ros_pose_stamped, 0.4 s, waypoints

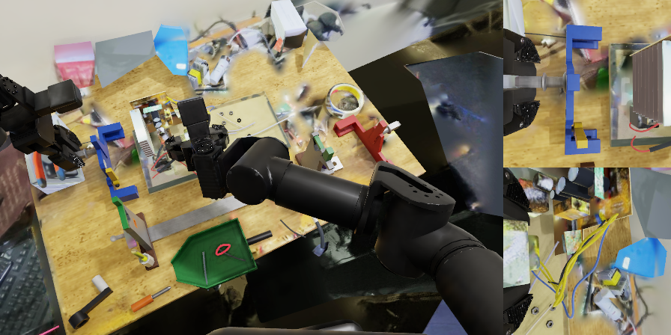R 611 71 50, 75 13 -65, 13 -99 -5, 66. L 586 331 92, 2 -19 -98, -99 -12 0, 14. Camera 157 24 823, 40 -9 -91, -21 -98 0
right_pose: {position: {x: 0.6114, y: 0.0714, z: 0.0504}, orientation: {x: -0.908, y: -0.048, z: -0.413, w: 0.049}}
right_gripper: {position: 0.0657}
left_pose: {position: {x: 0.5856, y: 0.3308, z: 0.0918}, orientation: {x: 0.746, y: -0.659, z: 0.073, w: 0.064}}
left_gripper: {position: 0.0141}

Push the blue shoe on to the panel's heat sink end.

right_pose: {position: {x: 0.6161, y: 0.0743, z: 0.0588}, orientation: {x: -0.905, y: -0.046, z: -0.419, w: 0.052}}
right_gripper: {position: 0.0233}
left_pose: {position: {x: 0.5856, y: 0.3309, z: 0.0919}, orientation: {x: 0.746, y: -0.659, z: 0.073, w: 0.064}}
left_gripper: {position: 0.0000}
